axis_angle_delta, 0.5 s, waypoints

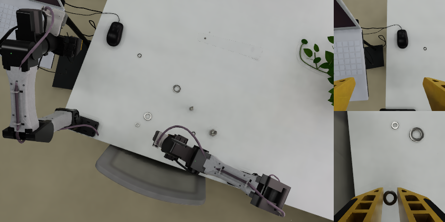R 47 -2 80, 6 51 -86, 99 -12 0, 18. L 273 443 315, 49 0 -87, 1 -100 0, 94. Camera 72 8 1246, 8 3 -100, 32 -95 0

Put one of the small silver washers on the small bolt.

right position: 12.8 -2.7 5.7; rotation: -0.35 0.11 -0.93 19.7; gripper: 0.0
left position: 0.0 0.0 0.0
